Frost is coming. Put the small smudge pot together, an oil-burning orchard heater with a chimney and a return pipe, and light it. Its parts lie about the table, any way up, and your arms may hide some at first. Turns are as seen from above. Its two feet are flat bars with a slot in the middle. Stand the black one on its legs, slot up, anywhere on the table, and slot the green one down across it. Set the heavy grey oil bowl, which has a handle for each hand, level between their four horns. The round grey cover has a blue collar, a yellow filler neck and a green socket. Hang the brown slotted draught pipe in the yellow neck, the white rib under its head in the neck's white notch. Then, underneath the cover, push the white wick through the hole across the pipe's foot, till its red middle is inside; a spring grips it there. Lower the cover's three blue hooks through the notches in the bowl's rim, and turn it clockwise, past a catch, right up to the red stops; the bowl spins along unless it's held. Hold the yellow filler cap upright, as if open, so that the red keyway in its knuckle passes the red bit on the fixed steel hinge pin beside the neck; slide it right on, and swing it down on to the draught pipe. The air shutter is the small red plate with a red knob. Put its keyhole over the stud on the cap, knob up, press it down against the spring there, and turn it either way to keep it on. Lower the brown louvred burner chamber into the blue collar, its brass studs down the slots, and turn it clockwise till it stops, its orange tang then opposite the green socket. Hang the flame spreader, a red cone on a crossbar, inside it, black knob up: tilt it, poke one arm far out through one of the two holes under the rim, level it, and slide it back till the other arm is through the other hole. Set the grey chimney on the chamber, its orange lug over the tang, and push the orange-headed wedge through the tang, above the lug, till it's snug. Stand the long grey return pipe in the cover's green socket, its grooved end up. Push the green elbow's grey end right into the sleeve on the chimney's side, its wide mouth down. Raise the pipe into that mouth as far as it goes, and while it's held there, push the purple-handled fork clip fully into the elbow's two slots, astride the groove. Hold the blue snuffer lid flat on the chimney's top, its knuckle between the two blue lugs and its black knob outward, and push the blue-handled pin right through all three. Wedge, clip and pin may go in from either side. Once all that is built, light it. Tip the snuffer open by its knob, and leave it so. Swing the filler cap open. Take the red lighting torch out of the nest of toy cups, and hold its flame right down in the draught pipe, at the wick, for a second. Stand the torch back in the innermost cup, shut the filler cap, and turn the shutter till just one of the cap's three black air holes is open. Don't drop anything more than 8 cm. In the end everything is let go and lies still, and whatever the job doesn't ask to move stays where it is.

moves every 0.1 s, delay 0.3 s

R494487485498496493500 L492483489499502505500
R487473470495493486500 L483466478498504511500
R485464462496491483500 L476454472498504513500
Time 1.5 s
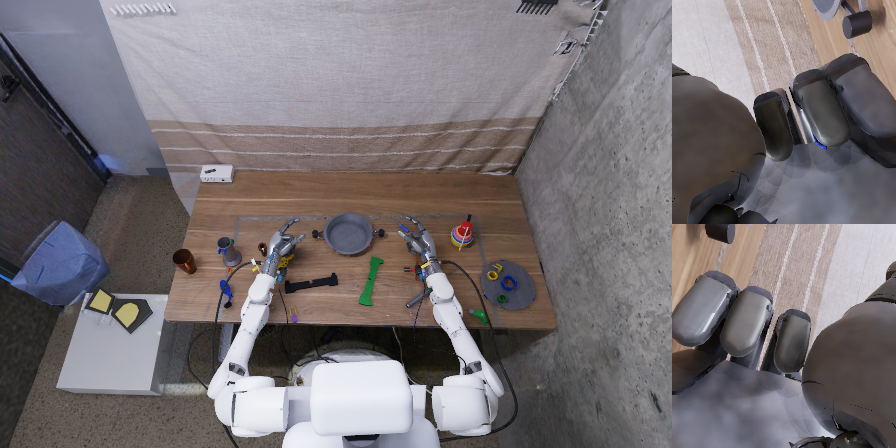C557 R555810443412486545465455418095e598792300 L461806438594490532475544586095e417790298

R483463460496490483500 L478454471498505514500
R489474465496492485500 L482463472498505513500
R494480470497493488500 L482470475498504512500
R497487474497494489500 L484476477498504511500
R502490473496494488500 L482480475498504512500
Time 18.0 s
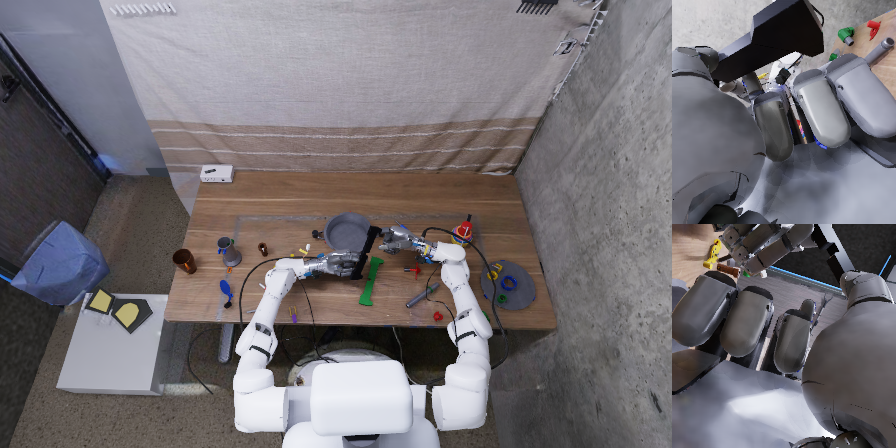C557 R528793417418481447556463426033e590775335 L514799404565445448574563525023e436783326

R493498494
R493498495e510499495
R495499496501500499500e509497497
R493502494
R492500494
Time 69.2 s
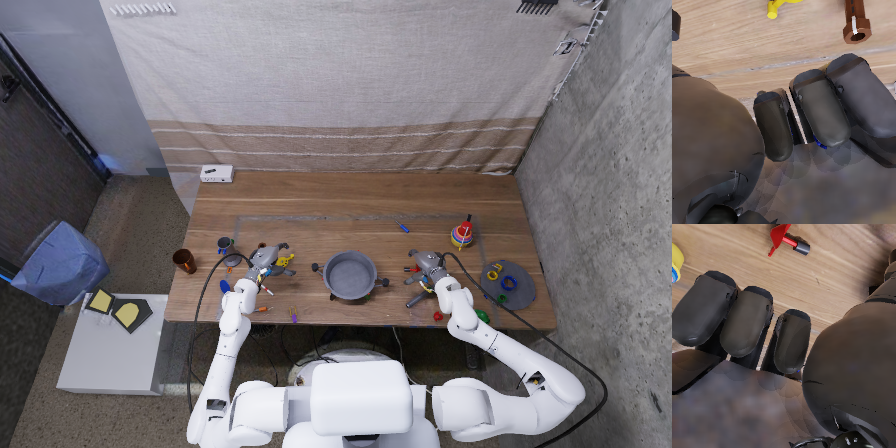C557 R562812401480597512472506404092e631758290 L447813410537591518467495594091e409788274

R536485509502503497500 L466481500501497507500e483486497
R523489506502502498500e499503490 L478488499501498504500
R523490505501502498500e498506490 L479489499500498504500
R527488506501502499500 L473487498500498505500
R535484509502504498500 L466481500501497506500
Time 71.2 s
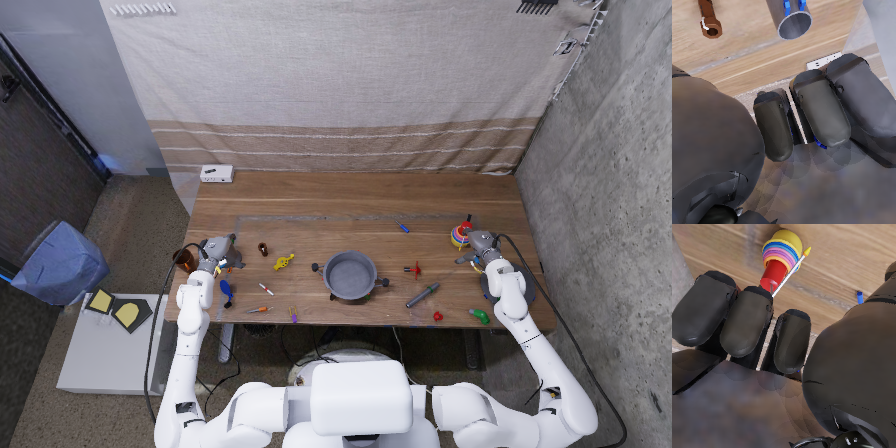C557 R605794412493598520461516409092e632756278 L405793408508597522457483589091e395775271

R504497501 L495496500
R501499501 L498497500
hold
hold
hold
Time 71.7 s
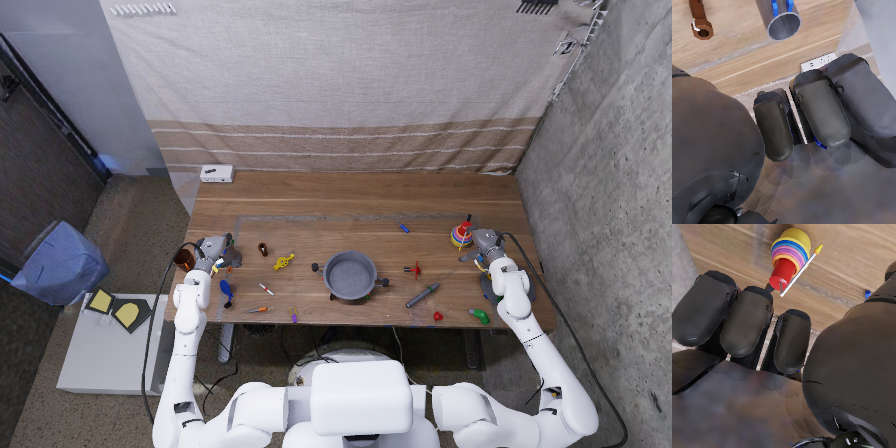C557 R608793413494598521461517410092e632756278 L402792408506597522457483589091e395774270

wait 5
R506499487499506505500 L494499487499494495500
R513498474498512511500 L488499474498488490500
R516497468498515513500 L484499468498485488500
R516495468498515512500 L484498467498485488500
R514495468498514512500 L484498467497485487500
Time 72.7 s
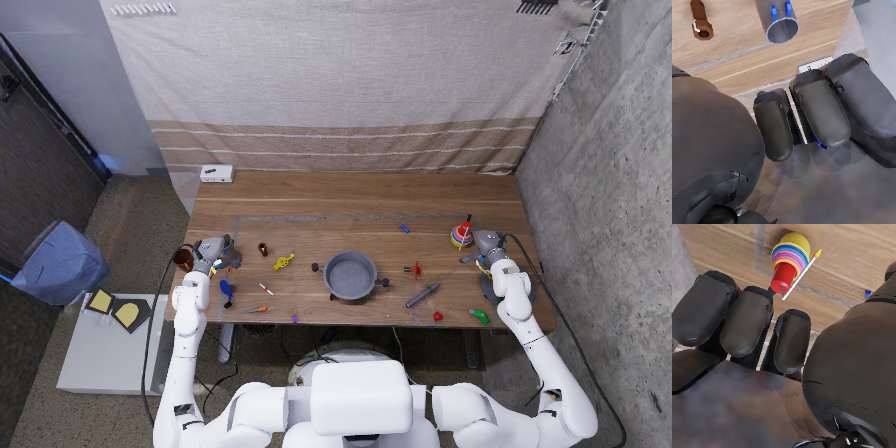C557 R609793410490597520455514412092e631757276 L401791405509597521451486586091e396775268

R515496468498514513500 L485498468497485487500
R516496468498515513500 L484497468498485488500
R517495468498515512500 L485497468498486488500
R509496481499508507500 L490498480499491492500
R508497484499507506500 L491498483499492493500
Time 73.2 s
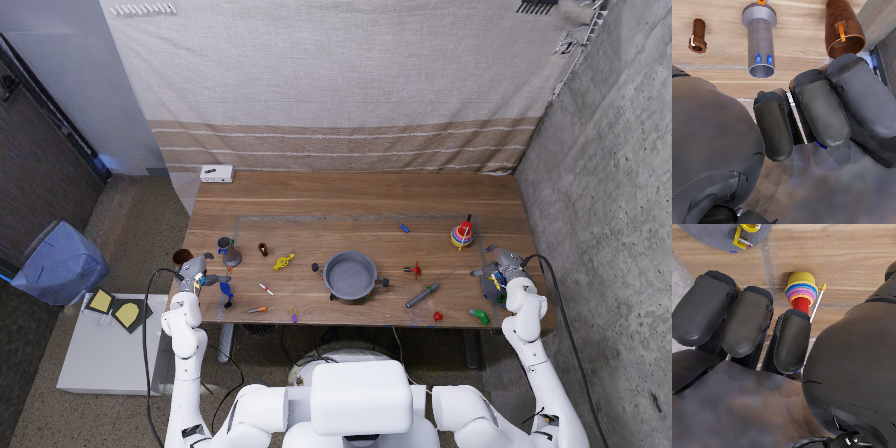C557 R617792394473594520433496426092e627765263 L393791388525594521429503570091e403780257

R509498480498509508500 L491499481499491492500
R511498479498510508500 L490499481499491493500
R506498488500505504500 L494499488499495496500
R505498491500504503500 L495499491499496496500
R505499490499505504500 L495499490499495496500
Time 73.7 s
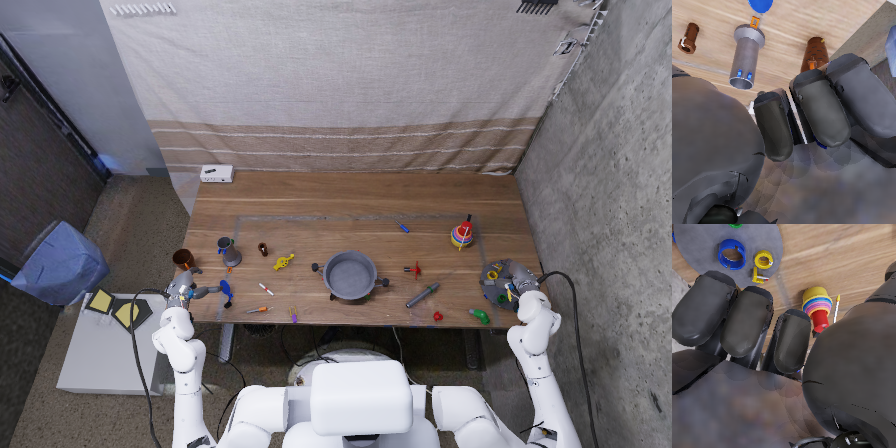C557 R623791383463590522422482440092e623768257 L388790377536590525419516557091e408782252

R506499489499505504500 L494499490500495496500
R504499491499504503500 L495499491500496497500
R504499492500504503500 L496500492499496497500
R503499492500503503500 L497500493499496497500
R503500492499503503500 L496500493500497498500
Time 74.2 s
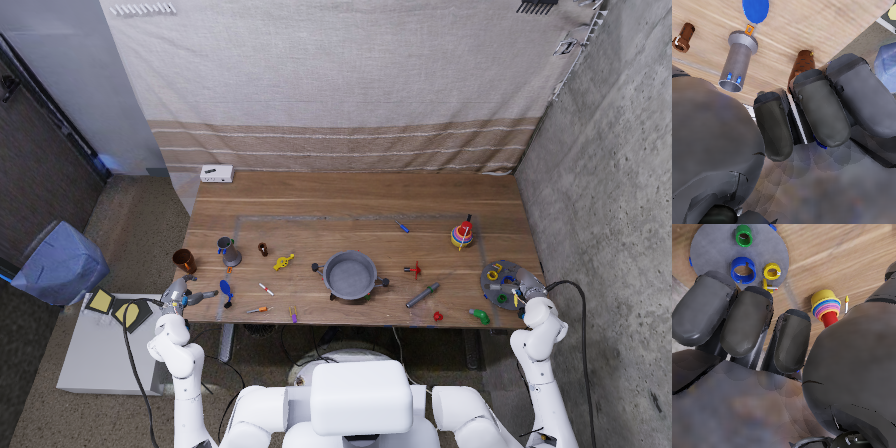C557 R626790378459588524419477446092e622768254 L386789372540588526417522550091e410783249

R504500492499503502500 L496500493500497498500
R503500495 L497500496
R501500497
hold
hold
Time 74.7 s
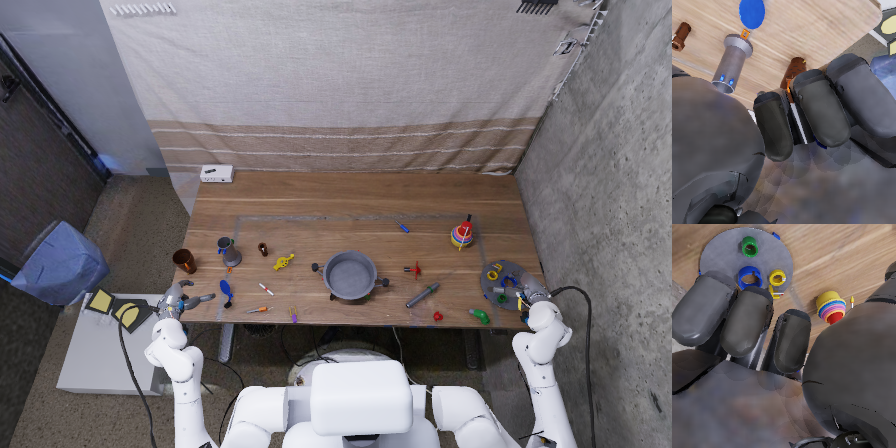C557 R627790375456586525418473450092e621768253 L384789369542586528415527546091e410783248

R497503493494501504500 L505489492493502500500
R493506487489500507500 L510479486488505499500
R496503492492500504500 L505479492492504502500
R497503491492500504500 L505490491491505501500e470463497
R494505487489500506500 L510499485487506500500e468456495
R498503491492500504500e513474502 L502500488491503502500
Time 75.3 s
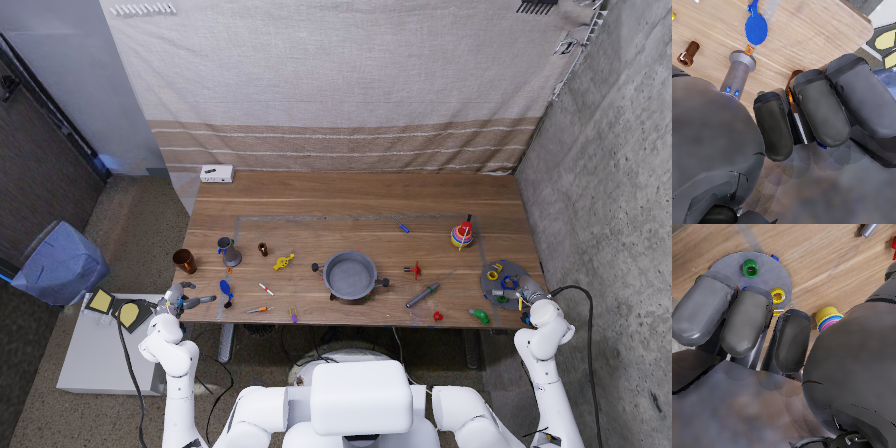C557 R625791372451586517419464453092e624765254 L387785365545588517417533546091e403777250

R500502495495500502500e511476499 L501506492494502501500
R502502494495501501500 L503511494494502500500e491481495
R500502494496501501500 L504511495495503500500e490477494
R499502496497500501500 L501510494495502501500
R499501497497500502500e505486500 L500508494496501501500
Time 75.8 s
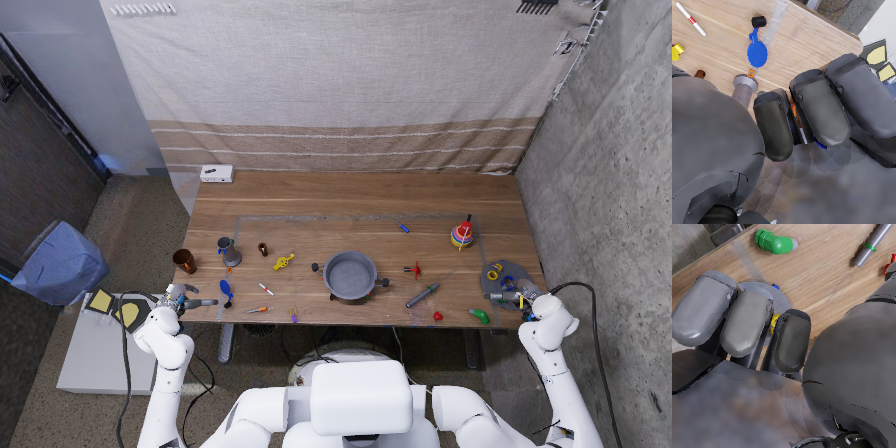C557 R623793368445584505423452458093e629755257 L391785361546589501421540546091e393764249

R499501497497500502500e506483500 L501507496497501500500
R503500496497500500500 L501507496497501500500e494484497
R501501496497500500500 L502508496496501500500e493481497
R500501498 L499506496497501501500
L499503498
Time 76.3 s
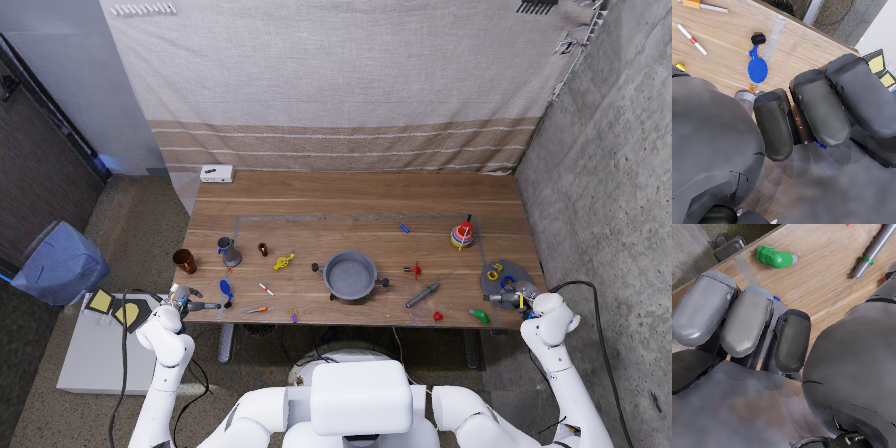C557 R622794366443582500424448461093e631750257 L392789359546589494423543546091e390757248

Re501494499
Re501494499
hold
hold
hold
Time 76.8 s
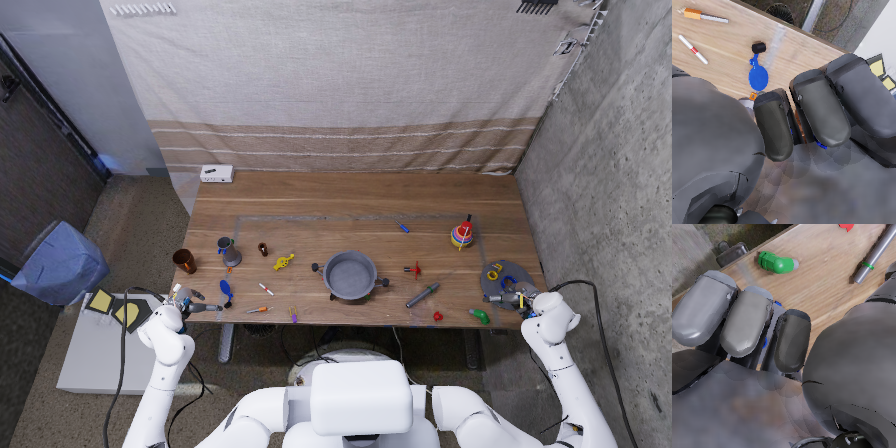C557 R622794365442582498425446462093e632748258 L393790358545589491423544546091e389753247

hold
hold
hold
R508510507502504497490
R517520514505508494490
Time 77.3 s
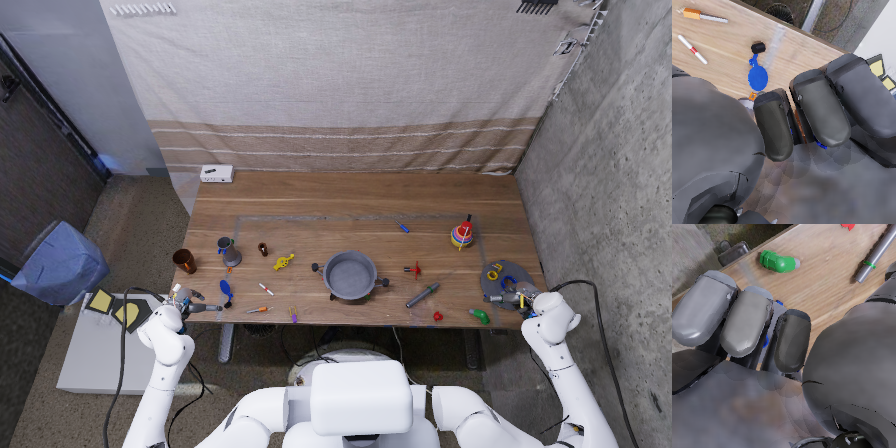C557 R622794365443582499424447462093e632748258 L393790358546589491423544546091e389753247

R516523513505508493500
R515524513505508493494
R516525515506509493493
R514524514505508494500
R513525514505508494500
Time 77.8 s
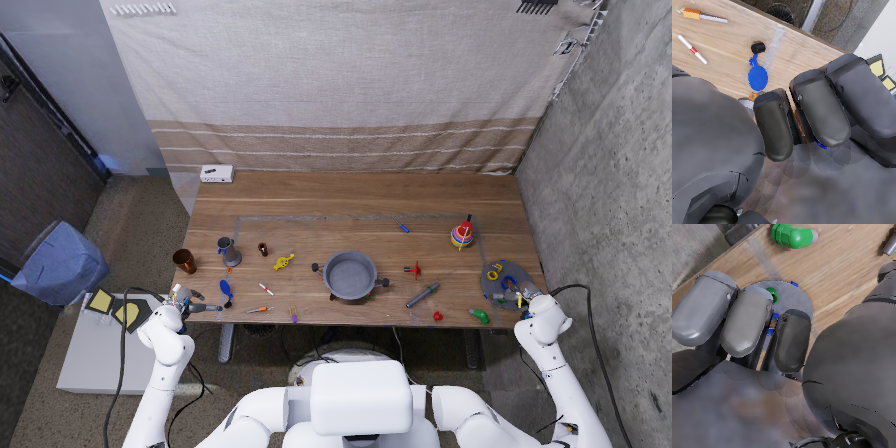C557 R629800371451587510416457467083e631752259 L392790358546589491423544546091e389753247

R516525516506508493500
R514525515505508494500
R514526515505508494500
R516527517505509493500
R514526515505508494500
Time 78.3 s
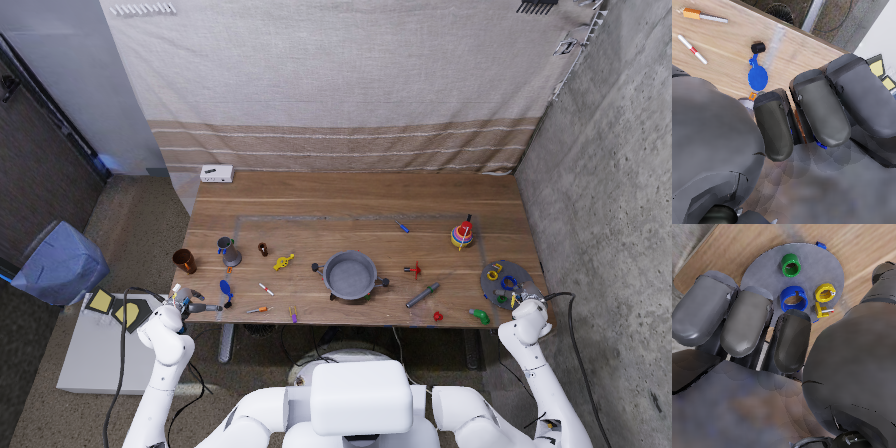C557 R639811379467590527407472477078e627764262 L392790358546589491423544546091e389753247

R513525516505508494500
R514526516505508493500
R512524516505507494500
R505517510503504498500
R505513508502503498500
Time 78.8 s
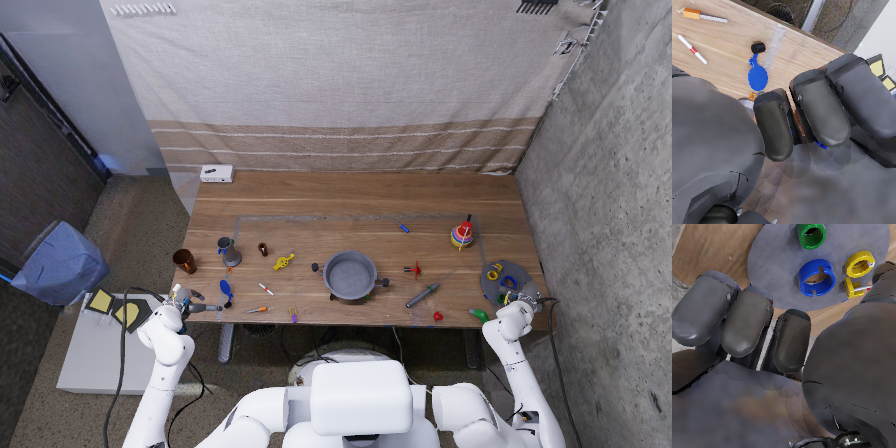C557 R649822387485590541401488491078e619777267 L392790358546589491423544546091e389753247

R508510509503504496500
R506512508503504497500
R503511507502503498500
R503508506502502498500
R502507506
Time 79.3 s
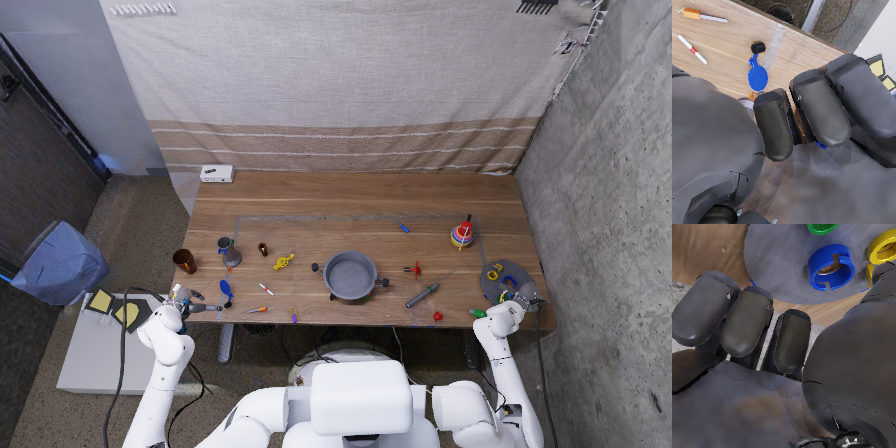C557 R654829391496588547400495499078e612785272 L392790358546589491423544546091e389753247

R502507505501502499500
R503505505501502498500e488509506
R502506505502502499500e487509506
R500507504
R500503502
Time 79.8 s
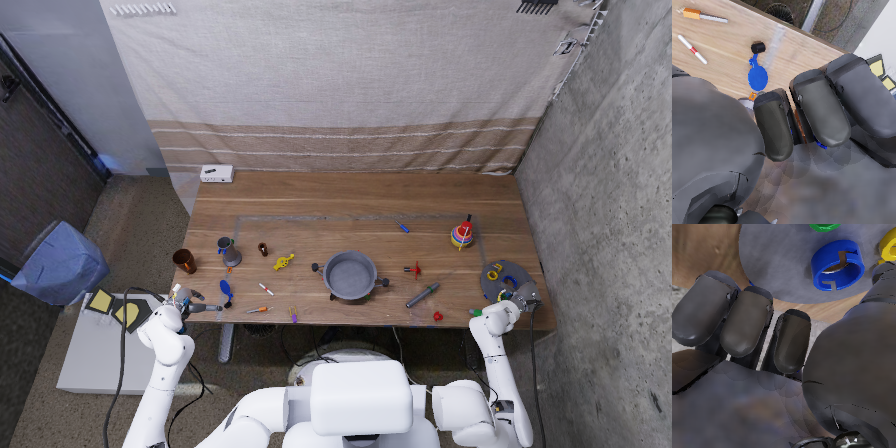C557 R657832394501587549400500503078e608789274 L392790358546589491423544546091e389753247

R499500502
R498500501
R498500501
R498501501
R498501501
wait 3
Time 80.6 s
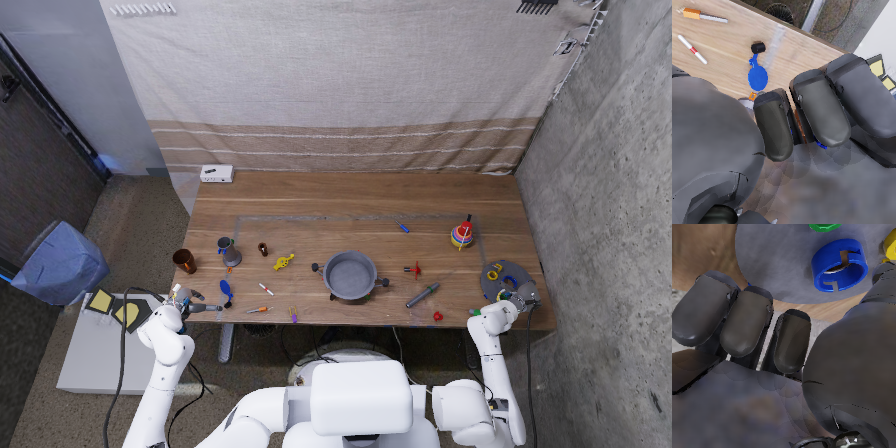C557 R658834395502586551400500504078e605791276 L392790358546589491423544546091e389753247

R500509506
R500517512
R500521512499501500495
R500519510499501500495
R500515508
R501512506
R501506503500500500460
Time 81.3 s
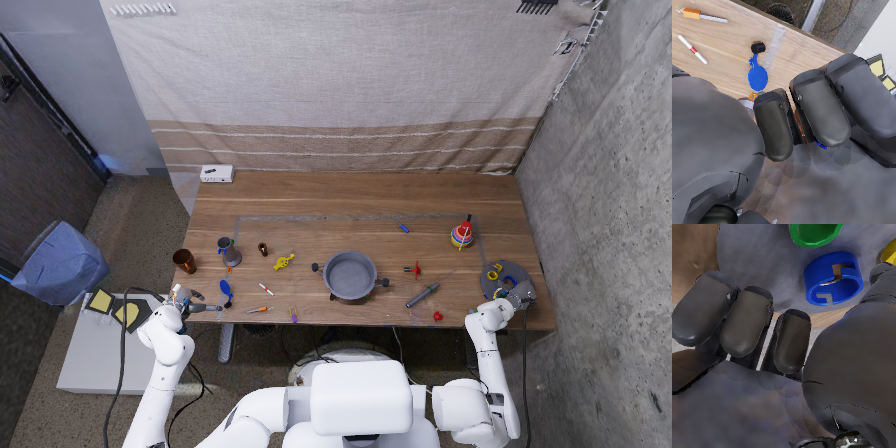C557 R657840399502586551400500505073e603792279 L392790358546589491423544546091e389753247

R501502501500500500460
R501501500499500500460
R501501499499500500460
R501501499500500500460
R501493499
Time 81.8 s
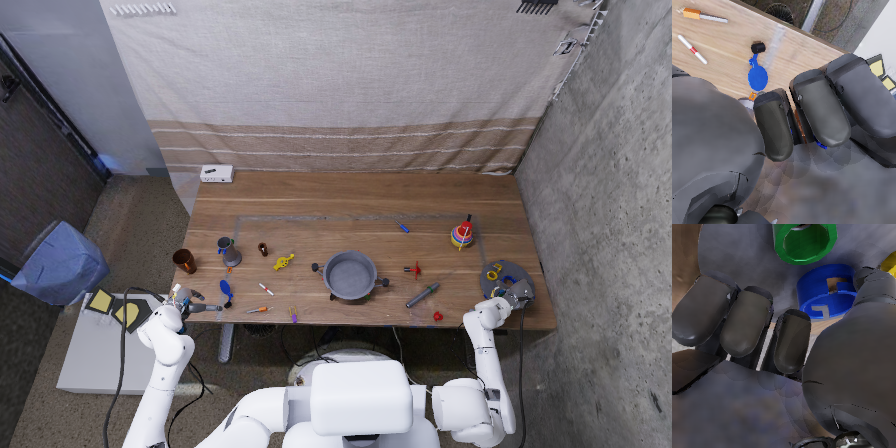C557 R657843401502586551400500505051e601793282 L392790358546589491423544546091e389753247

R501484499
R501477500
R503472503
R503471503
R504471502
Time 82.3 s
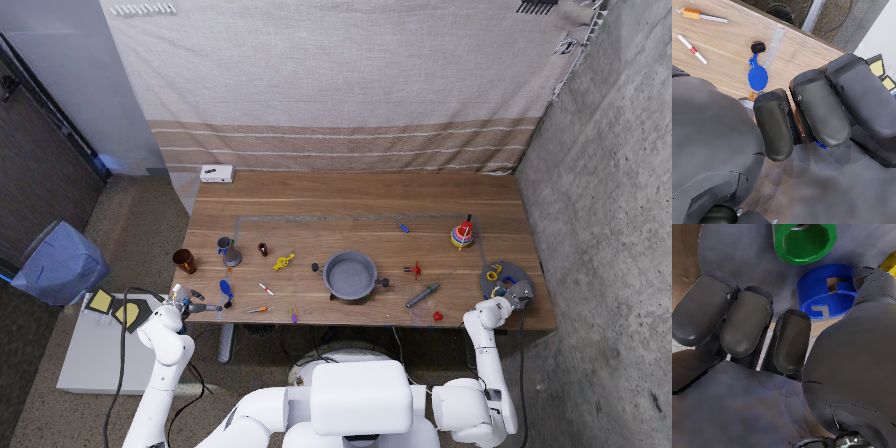C557 R657842400501587549400498505051e602792282 L392790358546589491423544546091e389753247

R503480502
R503488502e499501501
R503494501
R502495502
R503494502
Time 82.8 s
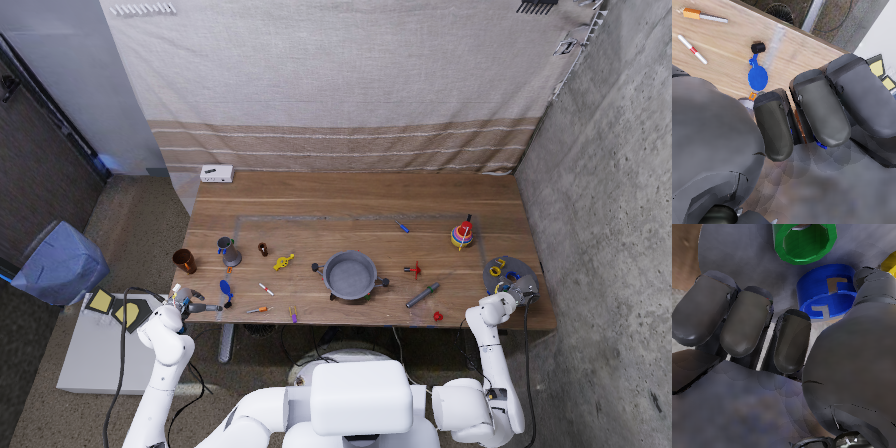C557 R657833401501587550400499505051e606790282 L392790358546589491423544546091e389753247

R503494502
R502495502
R501496502
R501497501
hold
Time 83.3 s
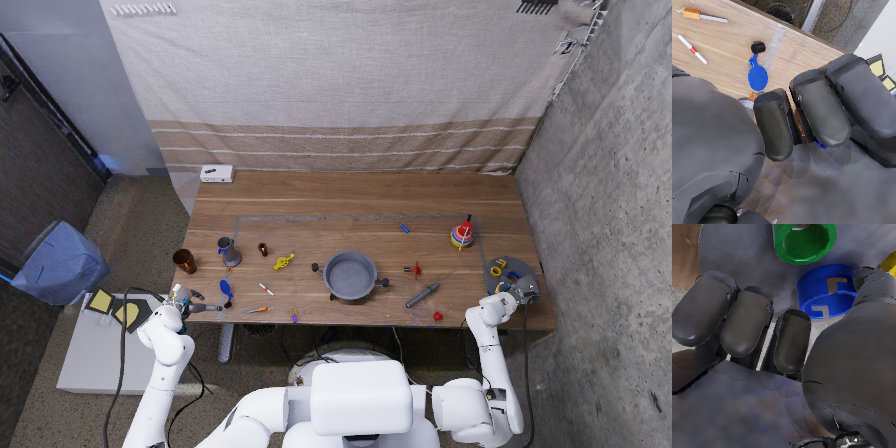C557 R657832400502587550400499505051e605791282 L392790358546589491423544546091e389753247

hold
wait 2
R485498501500497500490
R470496501500494500490
R461498502499492500490
R475501500499495500490
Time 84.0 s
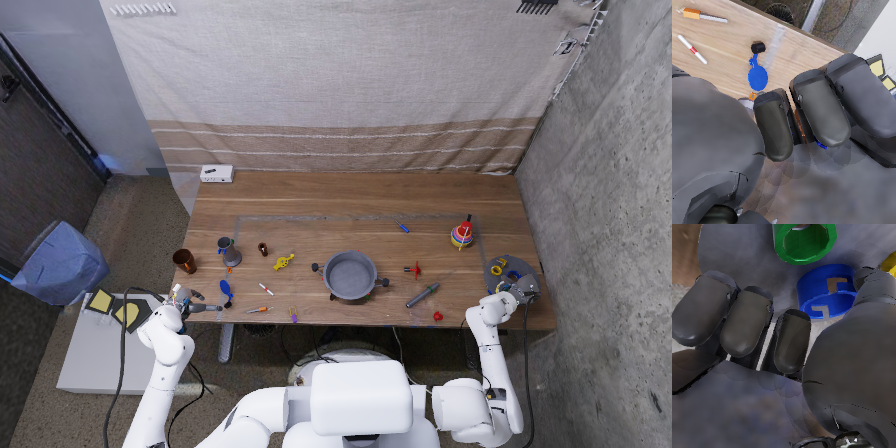C557 R657831401502586550400500505051e605791282 L392790358546589491423544546091e389753247

R475500500499495500490
R469499499499494500490
R460498501500493501490e494504493
R474500500500495501490e493505496
R473502500499495501490
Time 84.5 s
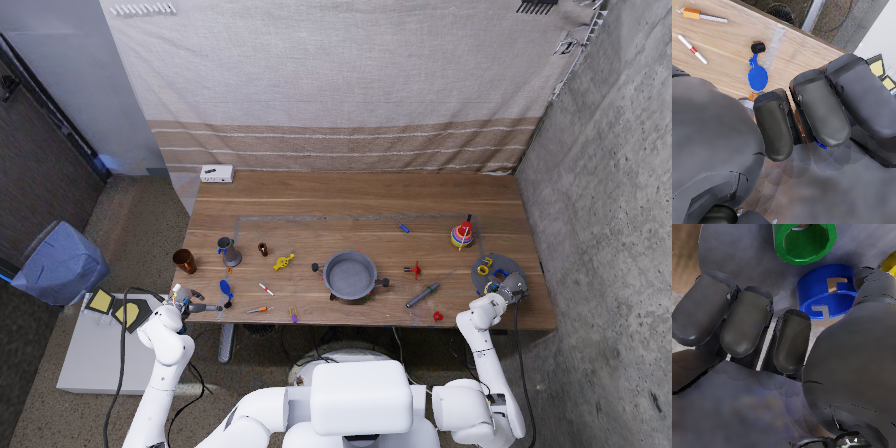C557 R643829401498586550400500495051e605791279 L392790358546589491423544546091e389753247

R468500500499494500490
R460499501499492501490
R474500500499495501490
R475500500500496500490e493504497
R469498500500494500490e492505497
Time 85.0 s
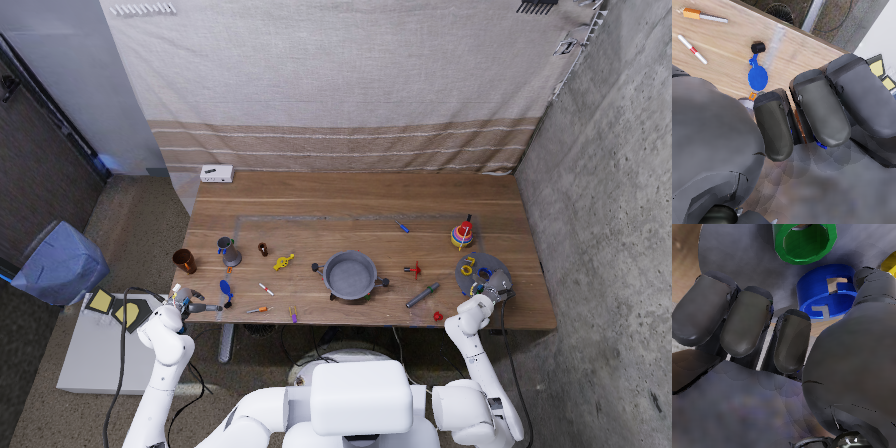C557 R628827402492586550401500484051e604792276 L392790358546589491423544546091e389753247

R458501500499492502490
R473502499499495501490
R475500500499496500490
R469498501500494500490
R459498502500492501490e492505500
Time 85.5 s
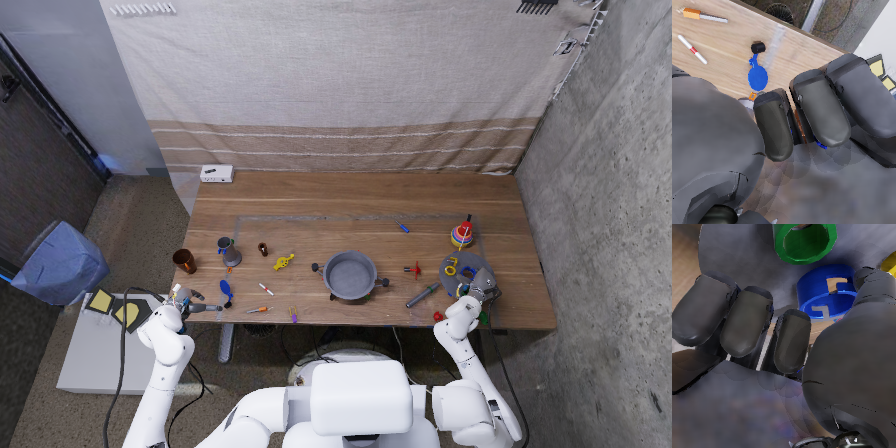C557 R613826402487586549403500474051e602793275 L392790358546589491423544546091e389753247

R474500500499495501490e489506499
R472502500499495502490
R467499501500494501490
R460497502500493501490
R474499501499495500490
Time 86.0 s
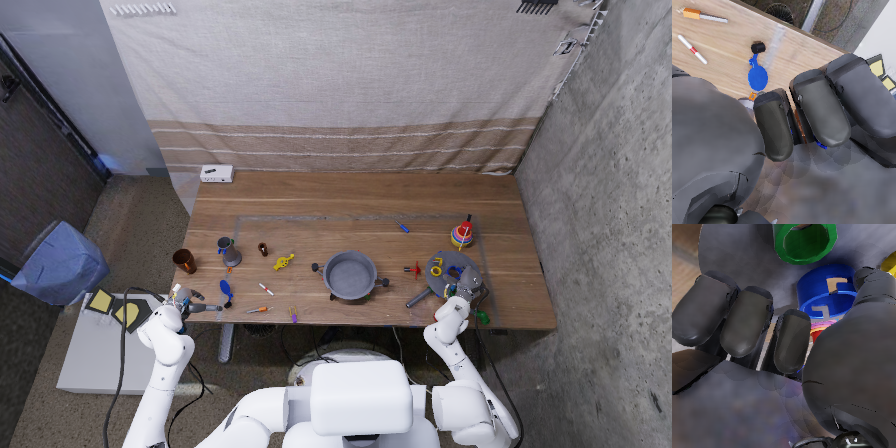C557 R600824402483587547406500466051e600794276 L392790358546589491423544546091e389753247

R473499501499495500490e488506500
R468498501500494500490e484508499
R458502500499492502490
R473502499499495502490
R474497501500495501490e487506501
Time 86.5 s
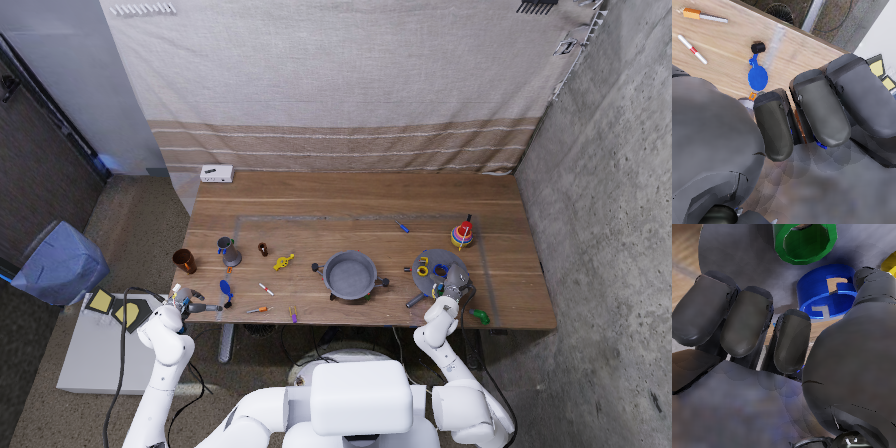C557 R587822403480587546410502457051e598795278 L392790358546589491423544546091e389753247

R468497501500494500490e483507501
R458501500499492502490
R473503500499495501490
R474499501499495501490
R467497501499494501490e478508500
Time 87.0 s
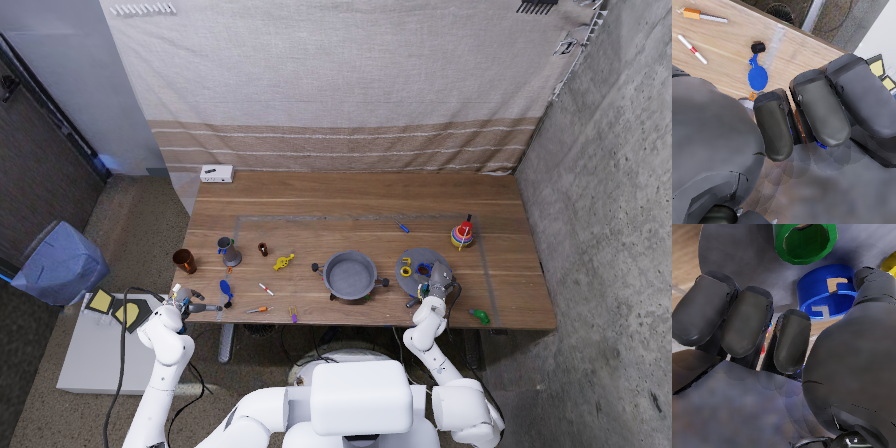C557 R571820403474586543415501448051e593798279 L392790358546589491423544546091e389753247

R460497501500493501490e471510497
R473503499499496501490
R475504499498495501490
R467499501499494501490e477505498
R460497501500493501490e471507496
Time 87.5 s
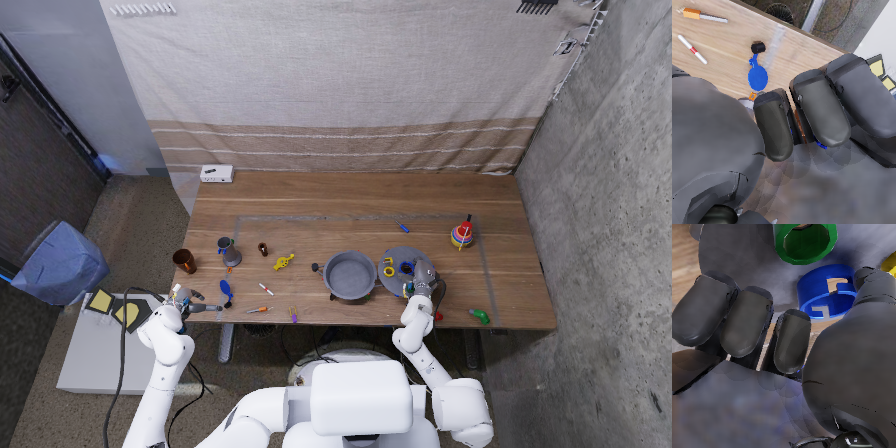C557 R556818403470586541420501440051e585801280 L392790358546589491423544546091e389753247

R473502499499495501490
R475502499499495500490
R468498501499494500490e482503502
R458497501499492501490e477503502
R473500500499495502490
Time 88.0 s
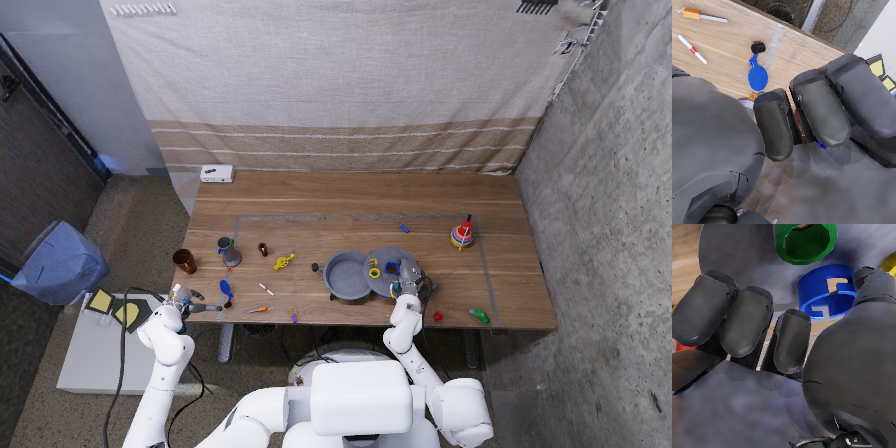C557 R543818404467587537426501433051e578802280 L392790358546589491423544546091e389753247

R474499500500496501490
R467497501500494501490
R458497500499492501490
R473499500499495501490
R473498500500495501490
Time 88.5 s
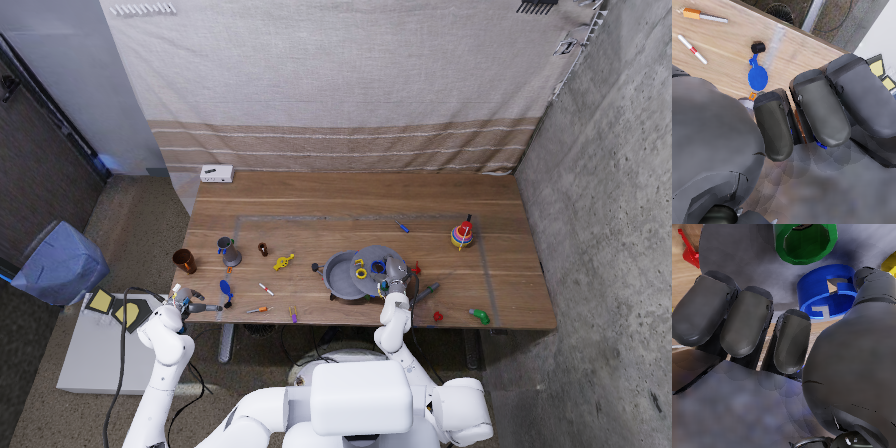C557 R529816404463587534433501426051e571803281 L392790358546589491423544546091e389753247

R470499501500495501490
R468498500500494501490
R474498500499495500490
R481499500499497500490
R486504500
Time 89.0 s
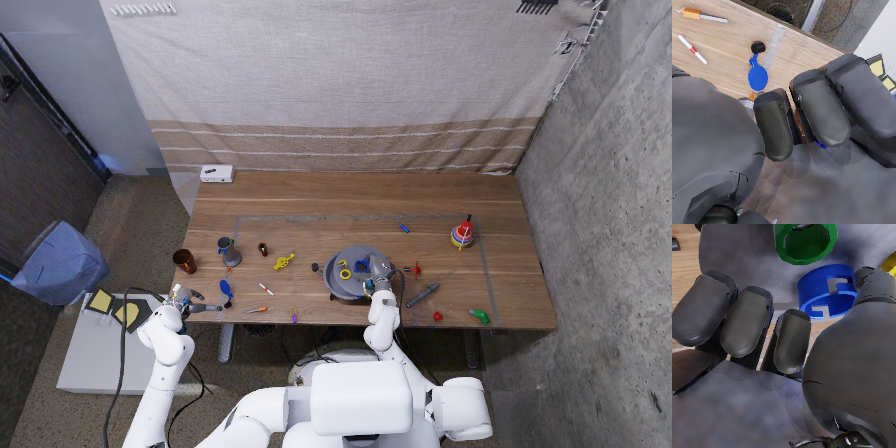C557 R515815404460587530440500420051e567803285 L392790358546589491423544546091e389753247

R490509499500498501490
R492510499
R495510498
R496509499
R495509498
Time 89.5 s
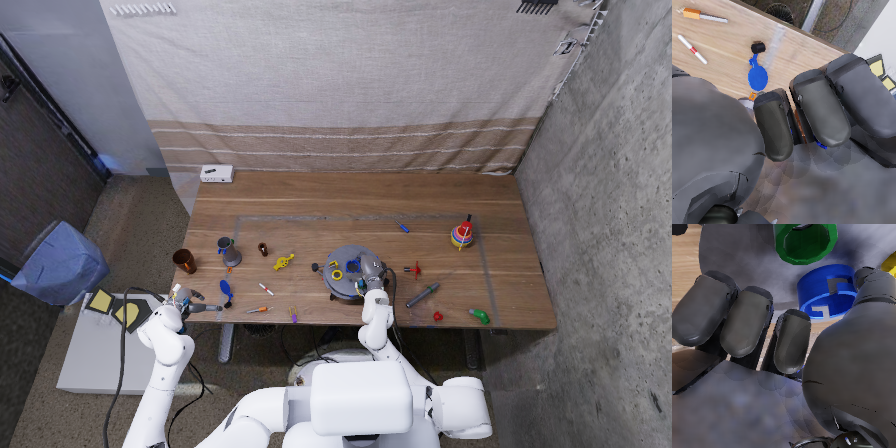C557 R509816405459586529444500417051e565803286 L392790358546589491423544546091e389753247

R494509498
R494506498
R494504498
R495502498
R495501498
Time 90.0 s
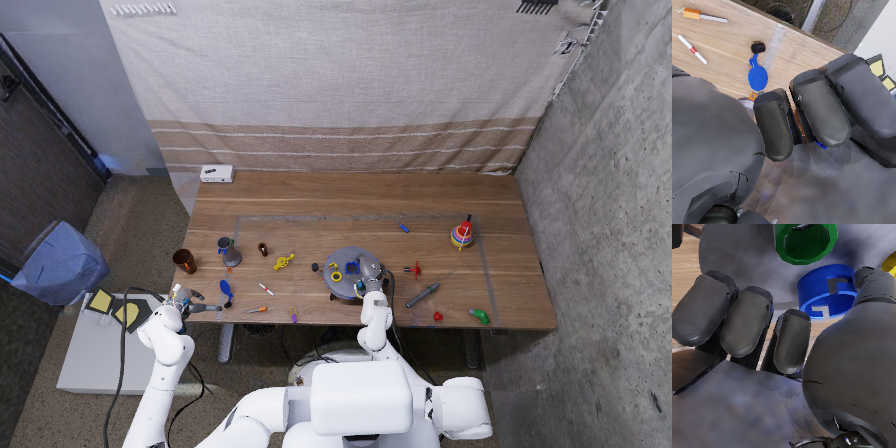C557 R508819405459587529444501417051e565803285 L392790358546589491423544546091e389753247

R496501498
R496501498
R497501499
R498500499
hold
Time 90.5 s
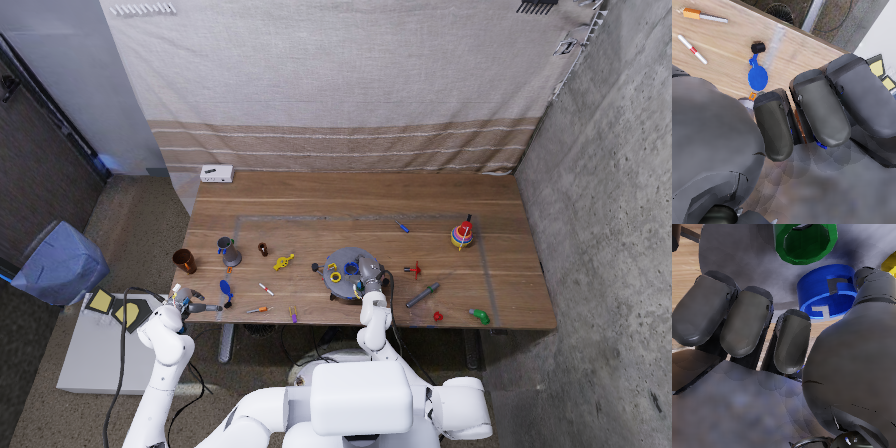C557 R507820404459587528444500417051e565803285 L392790358546589491423544546091e389753247

hold
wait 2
R499503501
R499505501
R499507500
R500507500
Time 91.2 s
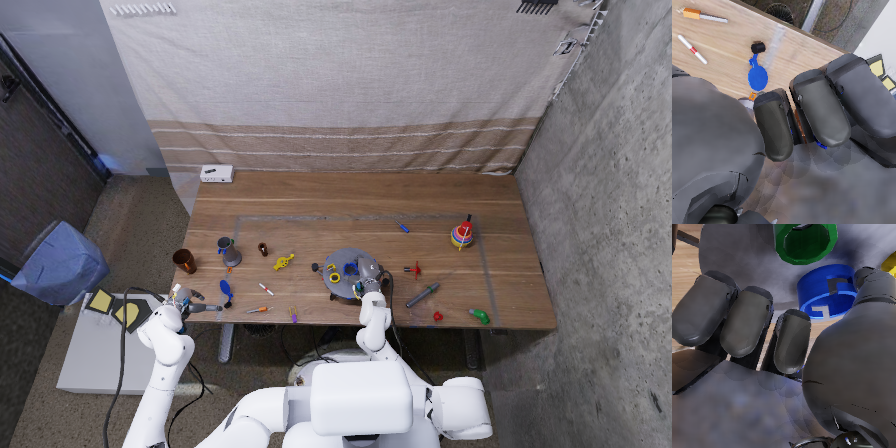C557 R507820404458586528444500417051e564803285 L392790358546589491423544546091e389753247

R500506500
R501505500
R501503501
hold
hold
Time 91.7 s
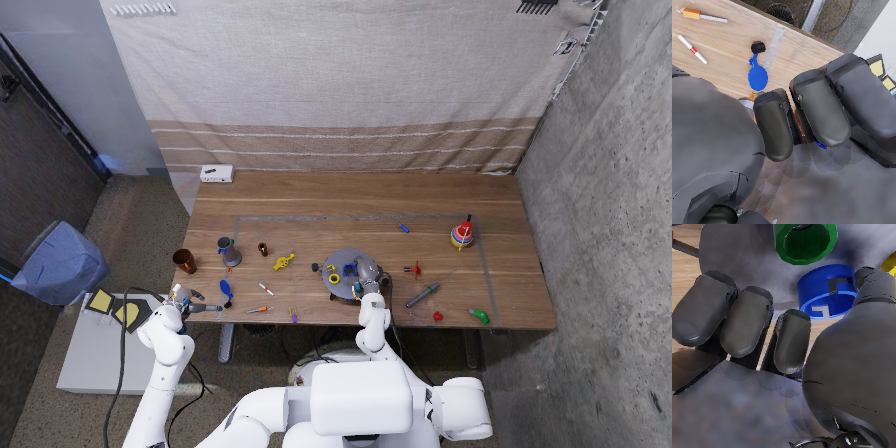C557 R506823404458586528444500417051e564803285 L392790358546589491423544546091e389753247

hold
L504506513503500501482
L508512526506500502482
L513515530506501501494
L513515530506502501492
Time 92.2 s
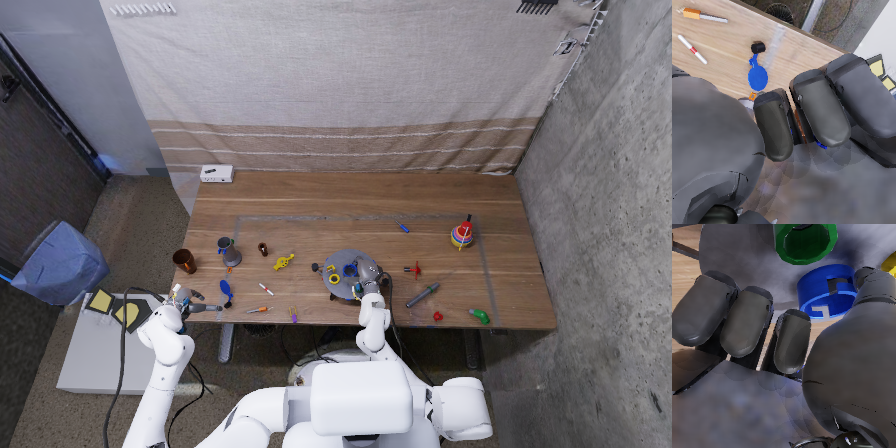C557 R506823404458586528444500417051e564803284 L392791359545589492423543546087e389754248

L513515532506502501491
L513514530506501501500
L513514531506501501491
L513515532506501501490
L513515530506502501500
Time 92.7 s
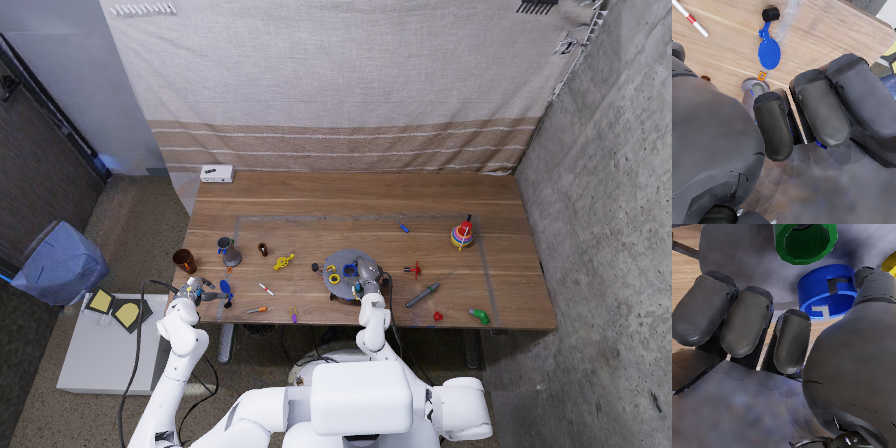C557 R506823404458586528444500417051e564803284 L396798374542591502422535551066e389760255

L513515530506502502500
L512515532506501502500
L512514531506501501500
L512514531507501501500
L512515532507501501500
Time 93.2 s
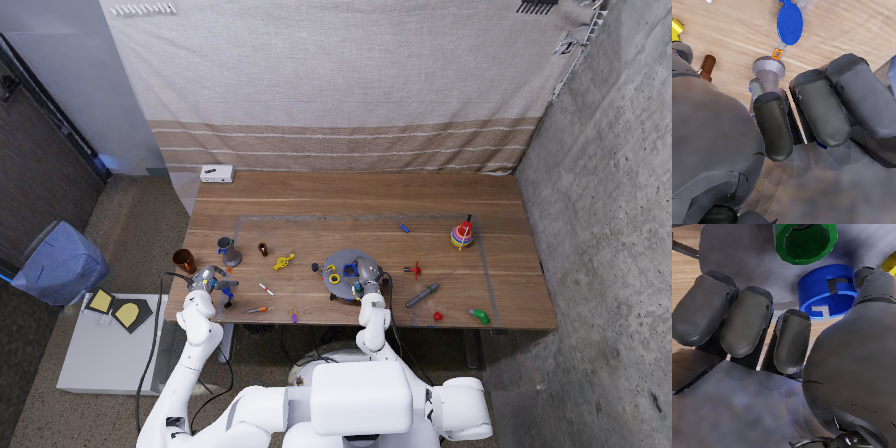C557 R506823404458586528444500417051e564803284 L401805389539592512421526556056e391767263

L513515530506501501500
L512514531506501502500
L512514532506502502500e508512520
L512514531506502501500
L512515531506501501500
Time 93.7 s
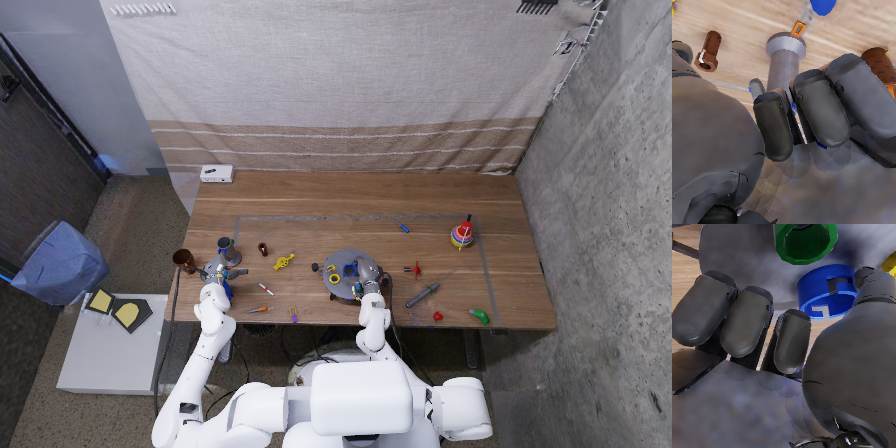C557 R506823404458586528444500417051e564803284 L405812404536591522421517559056e395774271

L512515531506501501500
L512513529506501501500
L507508519504500501500
L506506515503500501500
L505505516503501501500
